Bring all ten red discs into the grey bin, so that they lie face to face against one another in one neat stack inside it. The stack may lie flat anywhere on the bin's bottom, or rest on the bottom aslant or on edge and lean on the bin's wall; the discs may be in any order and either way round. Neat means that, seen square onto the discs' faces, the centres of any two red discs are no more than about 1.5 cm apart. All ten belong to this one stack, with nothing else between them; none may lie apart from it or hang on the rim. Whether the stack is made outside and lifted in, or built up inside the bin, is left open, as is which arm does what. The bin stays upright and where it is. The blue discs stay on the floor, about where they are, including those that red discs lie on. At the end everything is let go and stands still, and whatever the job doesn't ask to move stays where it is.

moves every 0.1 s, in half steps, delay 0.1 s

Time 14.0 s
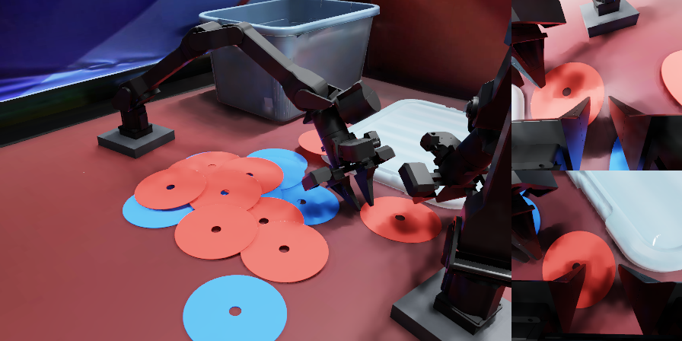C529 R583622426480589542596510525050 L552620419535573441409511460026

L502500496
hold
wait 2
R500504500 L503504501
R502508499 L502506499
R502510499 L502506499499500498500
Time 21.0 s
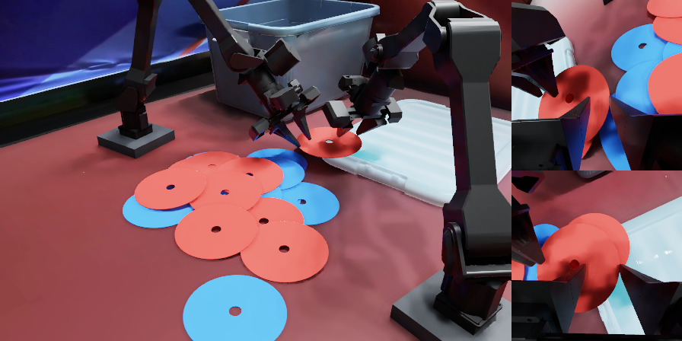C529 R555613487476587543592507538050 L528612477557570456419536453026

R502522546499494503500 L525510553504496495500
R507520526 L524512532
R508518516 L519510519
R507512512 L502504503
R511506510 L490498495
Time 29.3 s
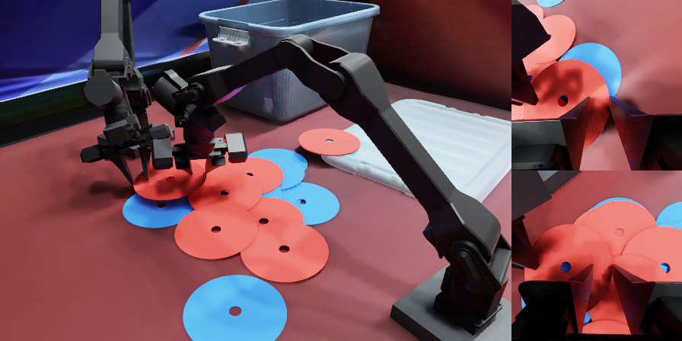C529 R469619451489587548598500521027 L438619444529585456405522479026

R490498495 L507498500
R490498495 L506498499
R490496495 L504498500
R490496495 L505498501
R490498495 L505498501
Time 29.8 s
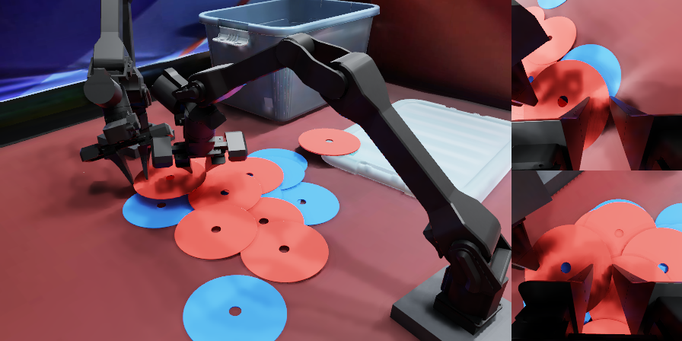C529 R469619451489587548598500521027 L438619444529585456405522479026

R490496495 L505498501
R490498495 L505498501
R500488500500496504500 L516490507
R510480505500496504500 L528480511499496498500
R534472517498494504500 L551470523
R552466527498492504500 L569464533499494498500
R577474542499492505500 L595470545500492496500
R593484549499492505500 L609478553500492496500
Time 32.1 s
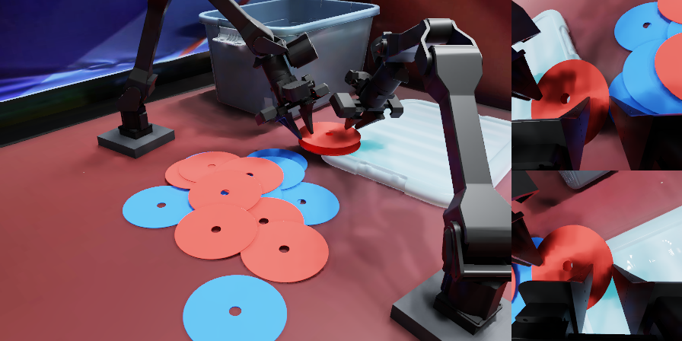C529 R560615498470587538591514539027 L531613486541582459412523458026

R497518502 L507512503
R502510503 L493504497
R509508506 L484502493
R512502509 L484500493
R514500508 L487500494
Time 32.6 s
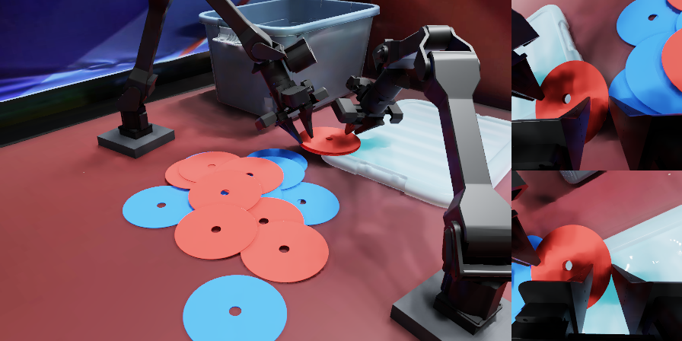C529 R560619499467587537590516540027 L530615486544581461413526457026

R509500504 L492500495
L496498498
hold
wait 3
R500494500 L500494500
R498488501 L502486499
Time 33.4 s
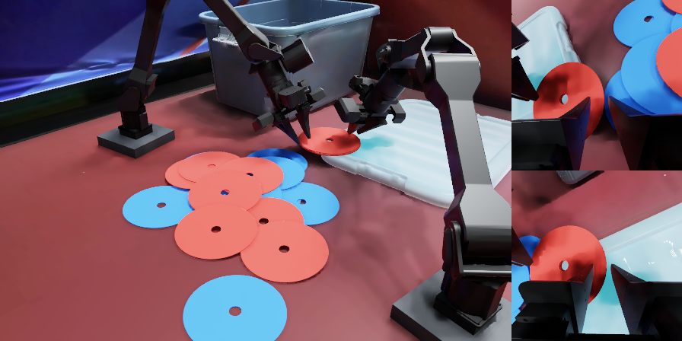C529 R562618500468587537590517540027 L529615486544581461413526457026

R490478492 L494476490
R485472483 L486472481
R469480460 L469482460498500501500
R457490444502502499500 L456492443
R436496422 L439500422497498502500
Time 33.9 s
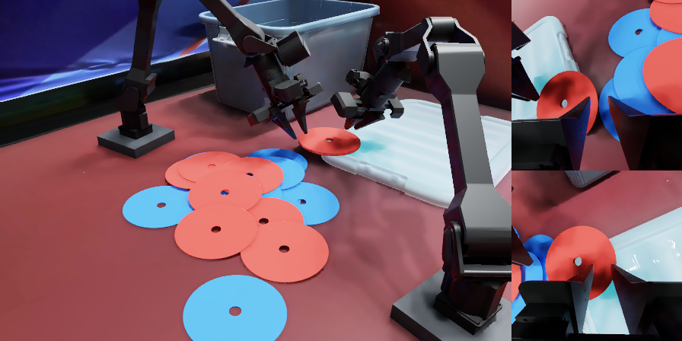C529 R557614495468587537590516541027 L525610480543581461413526457026

R426498409503502498500 L429500410
R419498397503502498500 L419502397497498502500
R416498392503504498500 L413502391
R410498386 L410502386497498502500
R409498384502504499500 L410502386497496502500
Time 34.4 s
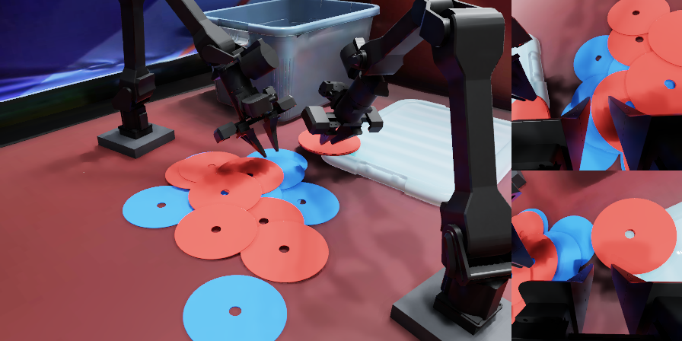C529 R538613470470587540591513539027 L506610456543581460413524456026

R408496383503504498500 L409500384497496502500
R409498384503504498500 L408502383
R410502386503504498500 L412504385497498502500
R412502390503504498500 L414504389497498502500
R418512395 L418514395497496502500
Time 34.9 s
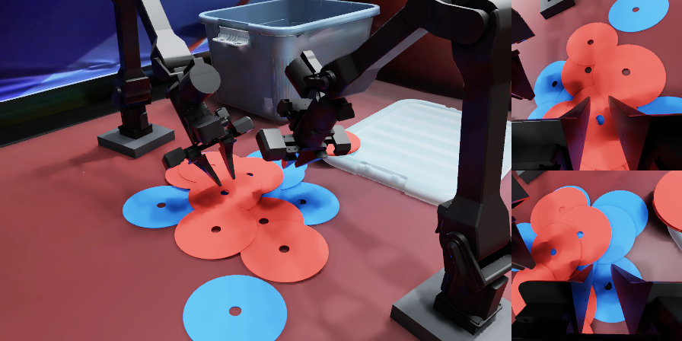C529 R515612442473586543592510538026 L483611427543581460414523454026

R422518402503504498500 L421524401
R437526419 L436530417497498502500
R447530432 L446530430
R466526455 L468526454
R478518471 L479518469497498499500
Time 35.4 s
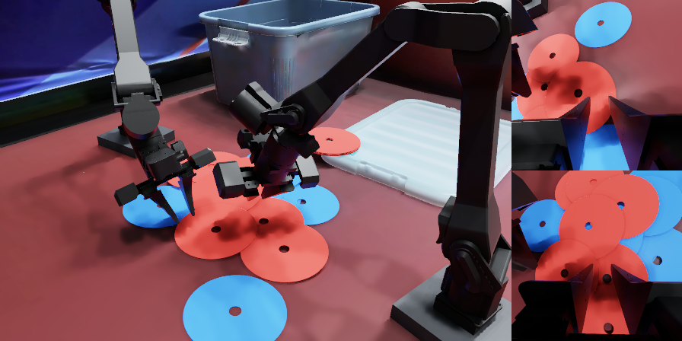C529 R498618421476586545593507536026 L466618407543581460415522453026

R492510491 L492510486
R498504497 L497502495
hold
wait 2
R500502500502502499500 L501502497
R500508500 L500506500
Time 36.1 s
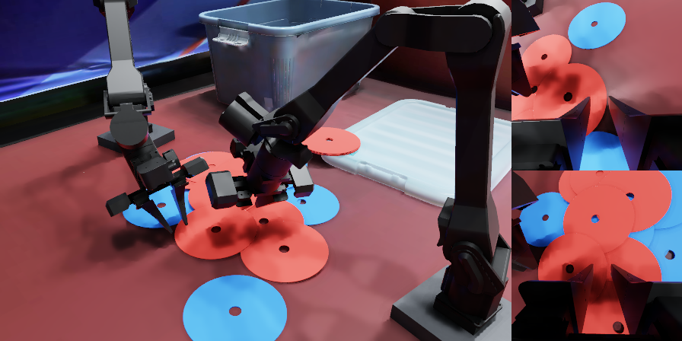C529 R496619418476586545593507536026 L464620404543581460415521452026

R500510500 L500508500
R502510499 L500510500
R500508500 L499510498
R500510500 L500508500
R501510502 L500508500
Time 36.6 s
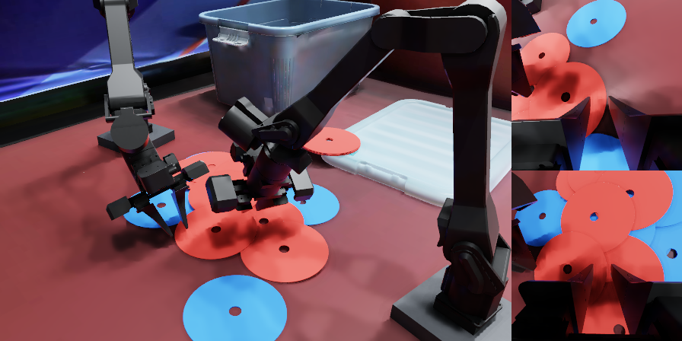C529 R496621418477586546593506535026 L464622404543581460415521452026

R501510502 L499508498
R500510500 L498510501
R499508498 L498506501
R501508497 L498506501
R500506500 L500508500
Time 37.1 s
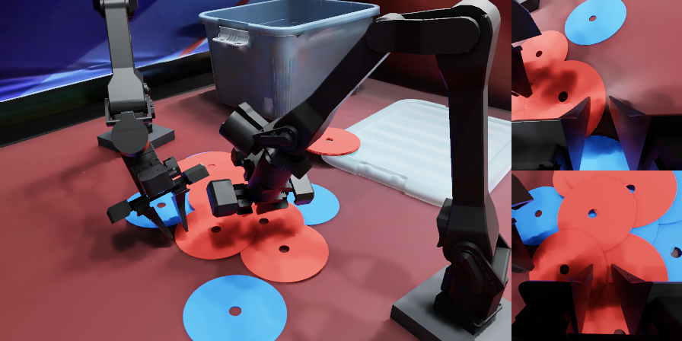C529 R496623418477586546593506535026 L464623404543581460415521452026

R501506502 L500508500
R498506501 L500506500
R500508500 L500508500
R498506501 L499508498
R500508500 L499508503
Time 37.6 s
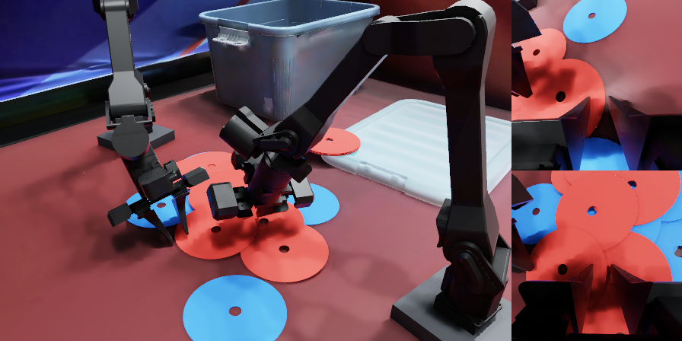C529 R496625418477586546593506535026 L464625404543580459415521452026

R500500500 L500500500
R500500500
L498500501
hold
hold
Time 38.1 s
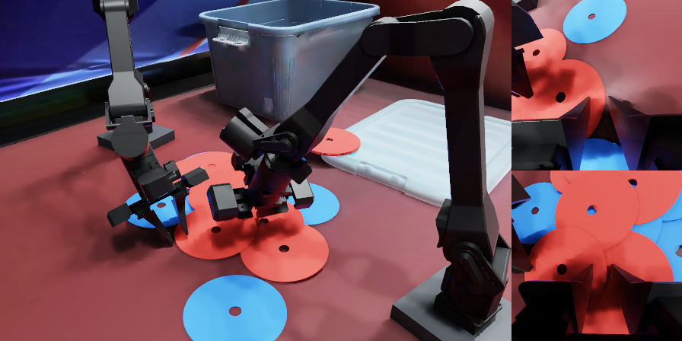C529 R496625418477586546593507535026 L464625404544580459415521452026

R500502500 L502502503
R497504499 L502504503
R496504498 L502504503
R495502499 L505502504
R492502498 L508502505
R492502498 L508502505
R490502495 L510502508
